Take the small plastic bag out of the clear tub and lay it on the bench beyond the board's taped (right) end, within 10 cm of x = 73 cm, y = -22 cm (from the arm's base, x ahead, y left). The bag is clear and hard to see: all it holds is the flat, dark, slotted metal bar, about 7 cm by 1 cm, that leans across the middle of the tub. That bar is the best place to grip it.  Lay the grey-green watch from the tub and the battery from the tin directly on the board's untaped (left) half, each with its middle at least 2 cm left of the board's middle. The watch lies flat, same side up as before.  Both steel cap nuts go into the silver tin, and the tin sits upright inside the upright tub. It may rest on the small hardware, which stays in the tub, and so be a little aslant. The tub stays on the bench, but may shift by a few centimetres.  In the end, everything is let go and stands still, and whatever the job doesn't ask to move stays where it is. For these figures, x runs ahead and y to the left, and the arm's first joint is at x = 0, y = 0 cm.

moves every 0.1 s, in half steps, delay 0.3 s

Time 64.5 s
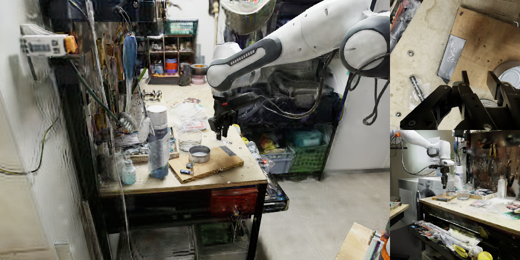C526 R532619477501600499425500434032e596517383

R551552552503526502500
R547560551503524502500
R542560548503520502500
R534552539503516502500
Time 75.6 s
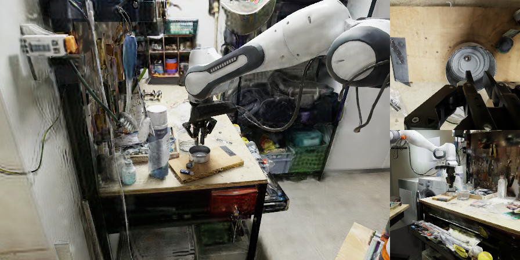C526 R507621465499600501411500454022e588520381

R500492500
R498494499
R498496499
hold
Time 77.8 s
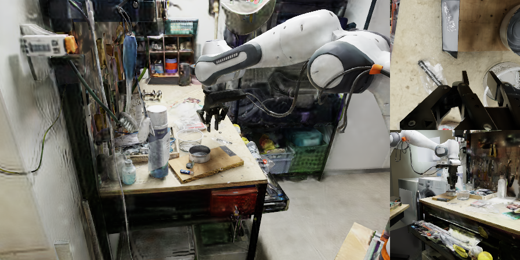C526 R521618492502600501410502456033e587529395

R501526577498492506500
R502532580499492504500
R505538590499492504500
R499534570499492504500
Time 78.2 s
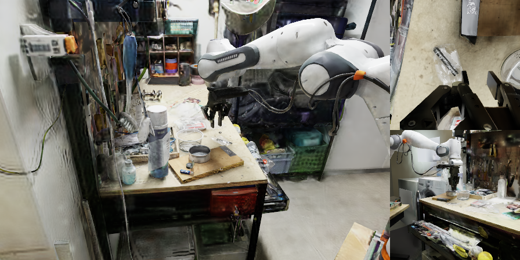C526 R525619503502600501410502456033e587536401

R499544573503492507500
R497550572504492508500
R497552572506492509500
R495548565506492509500
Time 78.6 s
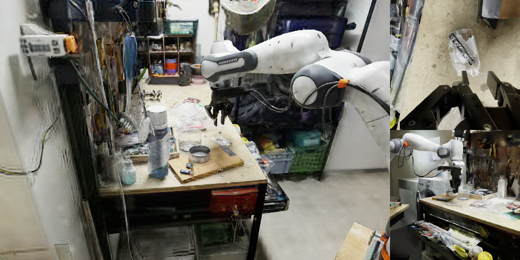C526 R529622513502600501410502457033e587544408

R490546559507490507500
R484542553509490509500
R480540545509490509500
R479536539507490507500
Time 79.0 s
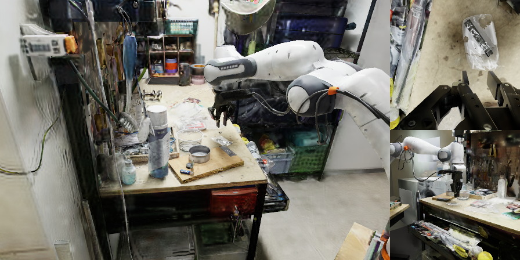C526 R533628522501600502410502457033e587551413

R481532533507492507500
R482528532504492508500
R482528529504492508500
R482526529504490508500
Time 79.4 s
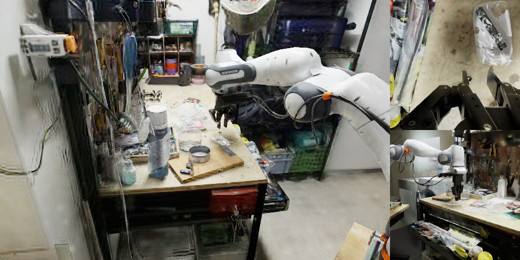C526 R533631525500600504410502457033e587555415

R483528527504490508500
R481524523505490506500
R478520516505490506500
R475516514504492508500
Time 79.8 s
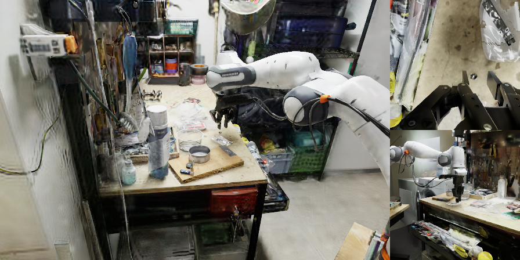C526 R534633528500600505410502457033e588558417

R476514512503492507500
R477514511503492507500
R479516509504492505500
R483516510502492504500
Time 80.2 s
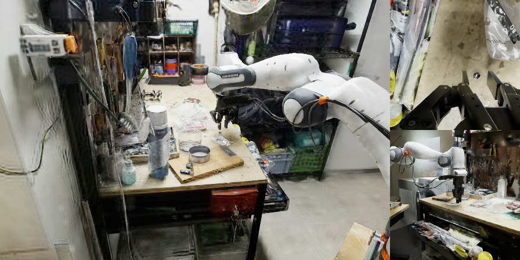C526 R534634529499600506410501456033e588559417

R490512507503494502500
R494504505
hold
R498496499
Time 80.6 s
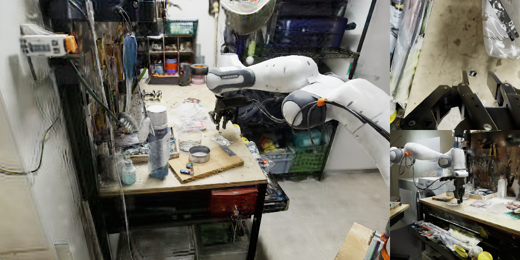C526 R532636530496600506411499454033e587561418

R500496497
R502498497
R502498497
R504498498
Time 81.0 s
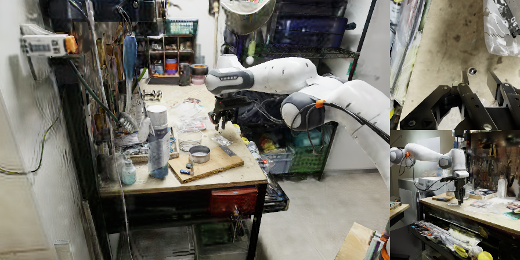C526 R531636530496600507412500453033e587561418

R502498497
R502500497
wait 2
R506510499
R506522502
R506526502
R505528504
R505526504
R502522504
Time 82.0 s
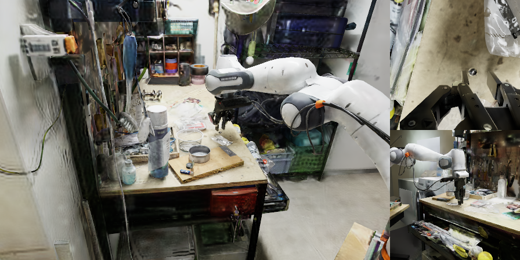C526 R532637530497600507412500453033e587562418

R502520504
R500518503
R500518503
R500518503
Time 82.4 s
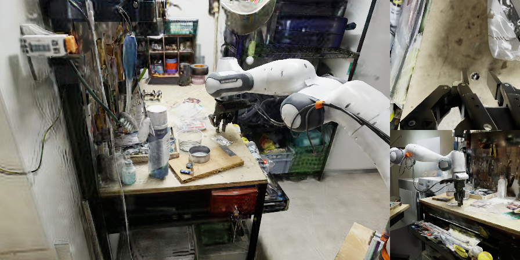C526 R532640530497600507412500453033e587562418

R500514503500502500467
R499512504500500500467
R500512503500500500471
R500512503500500500481
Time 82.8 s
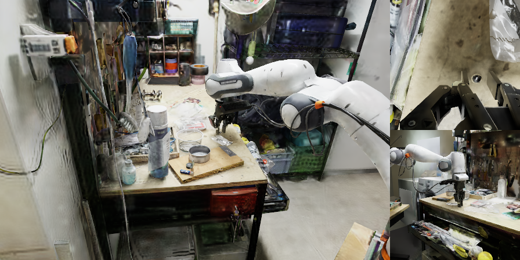C526 R532641530497600507412500453030e587562418

R500512503500500500487
R500512503500500500487
R500508503500500500487
R500504503
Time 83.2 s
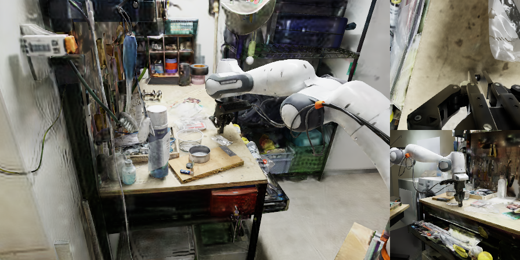C526 R532640531496600507412500453014e587561418

R500486503
R502468501
R509438491498500499490
R513410482497500498490
R514416478495500496490
R511432478495500496490
R510456483
R509474484
R509482487
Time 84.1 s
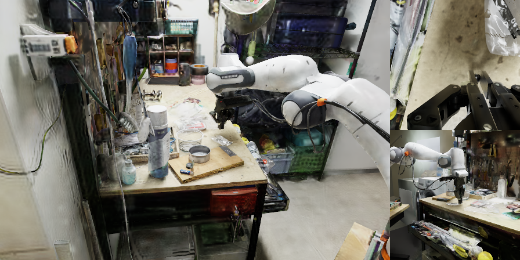C526 R533632530496600507411500453014e587559417

R509482487
R508482489
R507482493
R506488495
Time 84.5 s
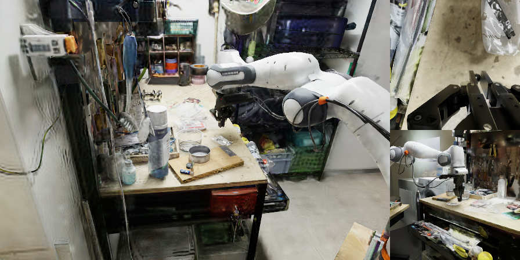C526 R533631529496600506411500453014e588558417

R504496498
R504502498
R501506498
R500506497
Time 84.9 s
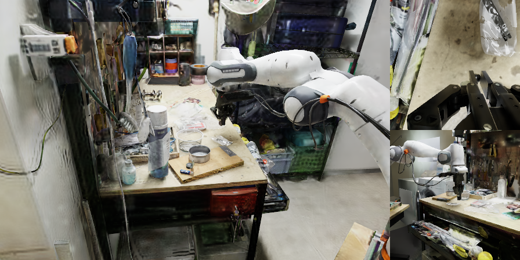C526 R534628528497600505412500453014e588557416

R498502499
hold
R496498502
R496498502
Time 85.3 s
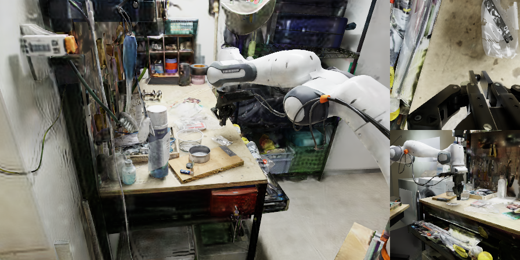C526 R534629528498600505412500453014e588557416

R496500502
hold
hold
hold
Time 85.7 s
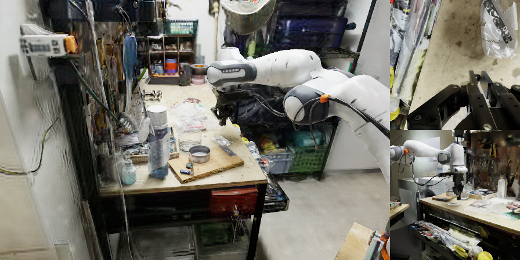C526 R534629528498600505412500453014e588556416

hold
hold
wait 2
R488490476497500500490
R475480450
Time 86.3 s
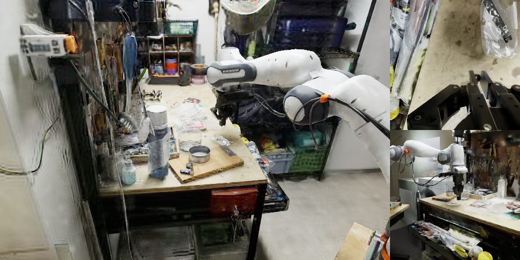C526 R534629528498600505412501453014e588555416

R473478446496500499490
R470470429494498498490
R470468422495498496490
R471468413494498495490
R480474429495500496490
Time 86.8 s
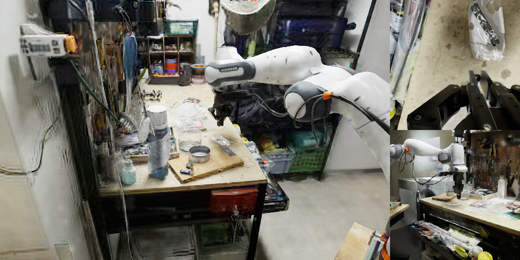C526 R529626521498600504412500453014e586550412

R479478426494500498490
R479480423
R474480417496498499490
R479484433
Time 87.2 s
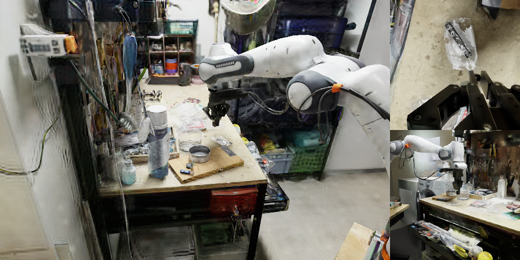C526 R524622511500600502412501452014e585543406

R475488428
R473494424
R469498416
R476498431
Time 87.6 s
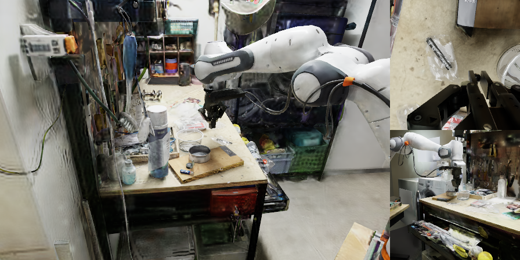C526 R519620501500600500413500451014e584537400

R474496427500498500490
R473494424
R468496418
R476494434
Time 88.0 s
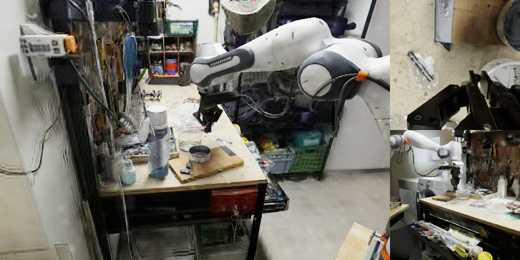C526 R513621488501600500413501450014e584531394

R475500432
R473506431500500500490
R470510429
R477528446
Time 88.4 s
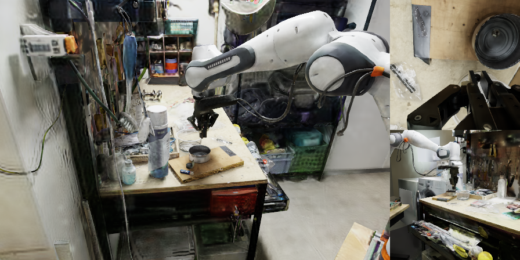C526 R509621478501600500414501450014e584527389

R486538468
R497542488
R502538501
R500532507
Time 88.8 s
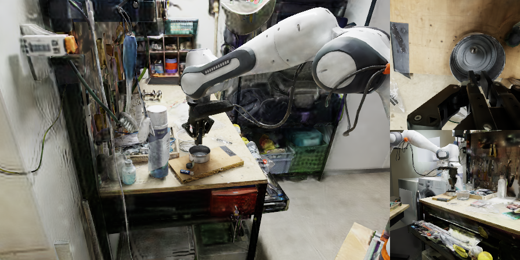C526 R505625469501600500414501449014e584525385

R496526509
R493524510
R490522510
R489518512
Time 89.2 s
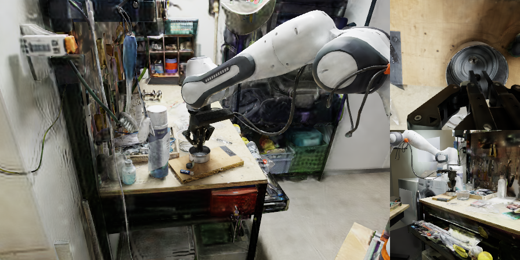C526 R506630467501600500414501449014e584525385

R488516513
R488516513
R489512512
R489510512
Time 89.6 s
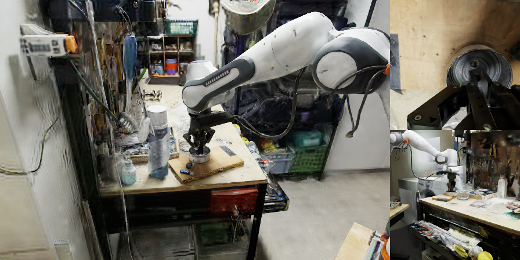C526 R506632467501600500414501449014e583525385

R490508510
R490506510
R493504510
R493504510
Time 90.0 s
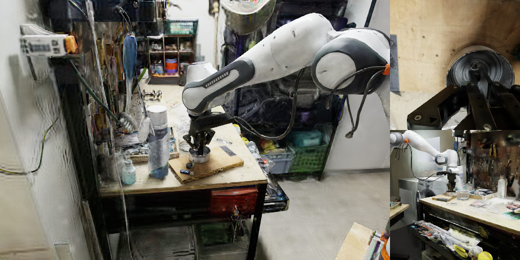C526 R506633467501600500414501449014e583525385

R493502510500500503514
R491502509500500503509
R491500509500500503509
R491500509
